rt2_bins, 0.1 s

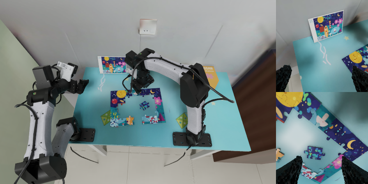R 244 -33 96, -3 2 -100, 71 -70 -3, 62. L 231 282 198, 76 -33 -57, -39 -92 1, 94. Camera -195 -25 826, 50 1 -87, 4 -100 1

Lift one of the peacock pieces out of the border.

0 132 129 130 128 127 153 89 128 128 128 128 128 128 0
